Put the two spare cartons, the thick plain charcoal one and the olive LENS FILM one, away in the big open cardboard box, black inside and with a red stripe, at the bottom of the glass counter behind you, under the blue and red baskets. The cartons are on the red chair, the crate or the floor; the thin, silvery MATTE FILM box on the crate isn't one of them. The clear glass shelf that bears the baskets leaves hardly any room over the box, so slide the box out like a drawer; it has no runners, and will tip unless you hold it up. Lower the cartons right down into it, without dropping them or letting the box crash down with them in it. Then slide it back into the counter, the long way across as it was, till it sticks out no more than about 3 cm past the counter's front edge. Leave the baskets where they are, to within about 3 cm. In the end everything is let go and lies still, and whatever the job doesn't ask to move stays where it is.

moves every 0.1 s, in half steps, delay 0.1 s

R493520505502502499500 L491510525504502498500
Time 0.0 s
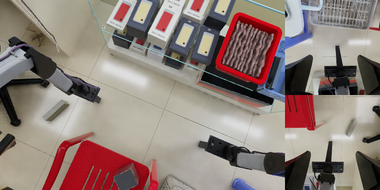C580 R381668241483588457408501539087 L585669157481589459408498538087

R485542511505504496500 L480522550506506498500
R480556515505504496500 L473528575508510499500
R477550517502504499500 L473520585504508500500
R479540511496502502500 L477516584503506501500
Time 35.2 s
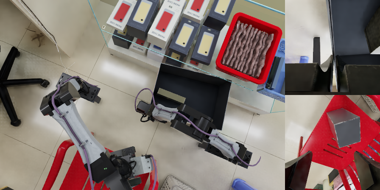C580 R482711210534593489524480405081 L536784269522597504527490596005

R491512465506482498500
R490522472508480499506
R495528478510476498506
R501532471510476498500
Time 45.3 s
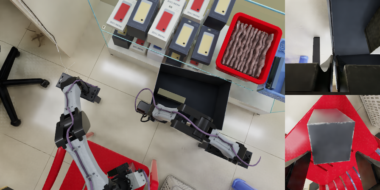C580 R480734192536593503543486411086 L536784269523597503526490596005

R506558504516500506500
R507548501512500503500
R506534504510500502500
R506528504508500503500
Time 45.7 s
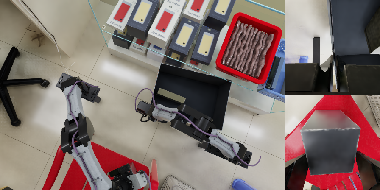C580 R480741192534594508544492410086 L536784269523597504526490596005

R506528504510500504500
R504532505512500503500
R505536507513500505500
R505538507513500505500
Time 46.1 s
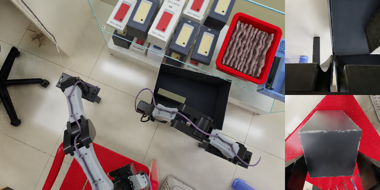C580 R480742192532594511544496410086 L536784269523597504526490596005

R503534507510500504500
R503526507508500503500
R503522507507500501500
R505520507505500502460
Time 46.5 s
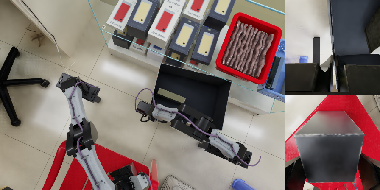C580 R480745192531594514544499410086 L536784269523597504526490596005

R505520507505500502460
R506520504504500500460
R506520504504500500460
R506520504504500500460
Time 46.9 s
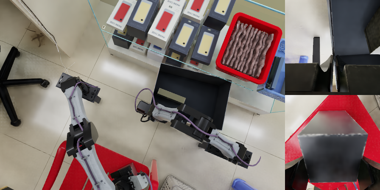C580 R480745192530594515544500410076 L536784269523597504526490596005

R504520505
R503518503
R502518504
R502518504
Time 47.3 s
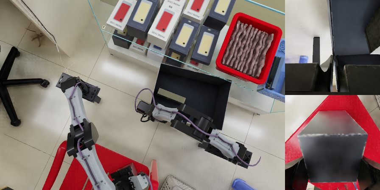C580 R480745192530594515544500410076 L536784269523597504526490596005

R502518504
R502518504
R502518504
R501518502
R502518504
R502518504
R502518504
R502518504
R501518502
R500498504
R499478507
R493458518
R486438532
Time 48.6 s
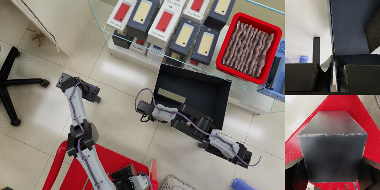C580 R480745192530594515544501410076 L536784269523597504526490596005

R472408557
R460378580
R468380564
R488386529491500493490
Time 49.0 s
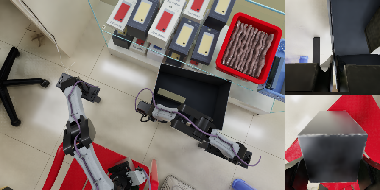C580 R476743200527594521544508411075 L536784269523597504526490596005

R502404504485500491490
R501418502488500492490
R501422502489500494490
R501420502488500492490
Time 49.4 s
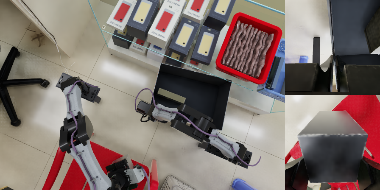C580 R475739202527594521544508411075 L536784269523597504526490596005

R501422502488500492490
R501428502489500494490
R501446502491500495490
R501470502
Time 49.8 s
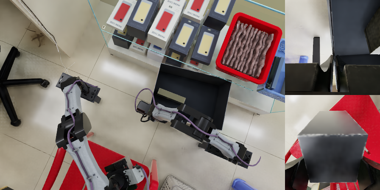C580 R475732202529594517544503410075 L536784269523597504526490596005

R501492502
hold
R502504499
R502504499
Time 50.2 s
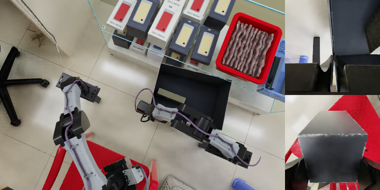C580 R475729202530594516544502410075 L536784269523597504526490596005

R502504499
R502504499
R504502498
R503502497
R503502497
hold
R503502497
R504492524503504503490
R502482551508506508490
R499470574509510511490
R506454585505510511490
R506444586501510513490
